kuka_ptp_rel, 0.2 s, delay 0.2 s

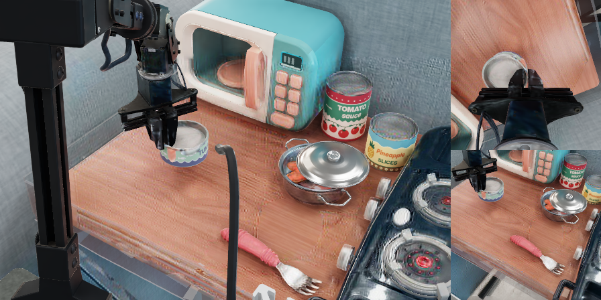R joints 27 12 16 -1 61 -36, 287 147 72, -1 -2 -100, -90 43 1, 5. Camera -168 -289 552, 63 46 -63, 59 -80 0

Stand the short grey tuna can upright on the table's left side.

PTP_REL {A1 0.50, A2 1.41, A3 -0.43, A4 0.03, A5 -0.13, A6 -0.17}
GRIP(0.0)
